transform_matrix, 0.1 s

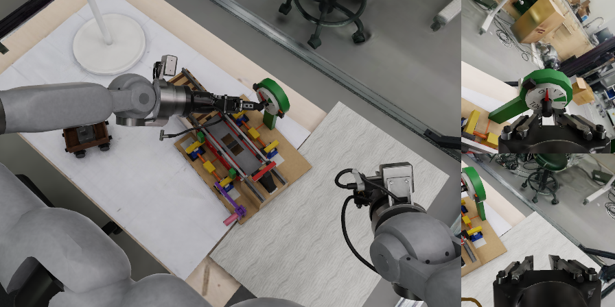R 469 -5 246, 55 29 -78, 67 -71 21, 24. L 488 280 162, 69 -61 -39, -11 -63 77, 16. Camera 91 35 1016, 29 24 -93, 64 -77 0
right matrix: 0.495 0.671 0.551 0.469 0.641 -0.711 0.290 -0.005 0.586 0.209 -0.782 0.246; gripper: 0.024
left matrix: 0.714 -0.109 0.692 0.488 0.492 -0.626 -0.606 0.280 0.499 0.773 -0.393 0.162; gripper: 0.016

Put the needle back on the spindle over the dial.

right matrix: 0.496 0.671 0.552 0.469 0.640 -0.712 0.290 -0.005 0.587 0.209 -0.782 0.246; gripper: 0.025
left matrix: 0.710 -0.105 0.696 0.489 0.496 -0.627 -0.601 0.280 0.500 0.772 -0.393 0.162; gripper: 0.028
